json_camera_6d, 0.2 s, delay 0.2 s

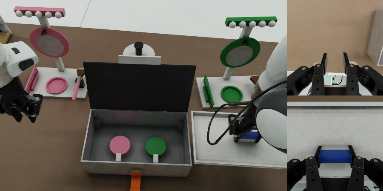R 277 116 662, 0 61 79, 100 5 -4, 51. L -307 57 639, -1 59 81, 100 4 -1, 34. Camera 733, 1 -59 -81
{"right": {"position": [0.277, 0.116, 0.662], "rotation": [0.063, -0.788, 0.612, 0.998, 0.048, -0.041], "gripper": 0.051}, "left": {"position": [-0.307, 0.057, 0.639], "rotation": [0.042, -0.808, 0.588, 0.999, 0.042, -0.014], "gripper": 0.034}}

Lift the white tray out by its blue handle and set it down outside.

{"right": {"position": [0.322, 0.150, 0.678], "rotation": [0.036, -0.804, 0.594, 0.999, 0.034, -0.015], "gripper": 0.010}, "left": {"position": [-0.307, 0.058, 0.639], "rotation": [0.040, -0.808, 0.588, 0.999, 0.040, -0.013], "gripper": 0.034}}
